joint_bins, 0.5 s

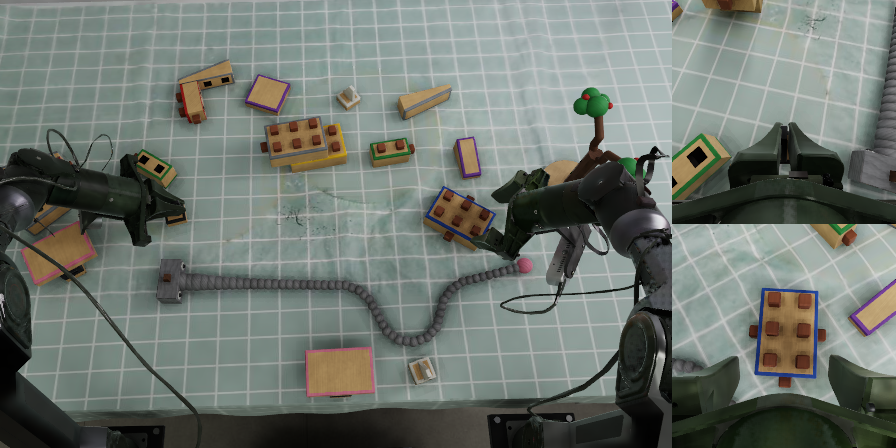R joints -10 96 -53 38 49 84, 325 -258 67, 24 41 -88, 87 -50 1, 78. L joints 11 111 -66 -49 60 -63, 369 230 51, 15 -62 -77, -97 -24 0, 5. Camera 3 -12 856, 38 -1 -93, -3 -100 0

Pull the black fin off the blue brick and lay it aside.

128 128 128 128 128 128 197 128 133 132 124 122 136 0
